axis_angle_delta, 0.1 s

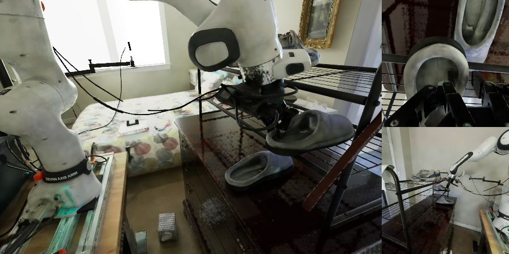R 598 -175 188, 38 9 -92, -21 98 1, 32. Camera 279 -564 427, 19 89 -42, 97 -24 -7

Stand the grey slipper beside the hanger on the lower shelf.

position: -1.0 0.0 2.0; rotation: -0.17 -0.26 0.95 0.3; gripper: 3.3
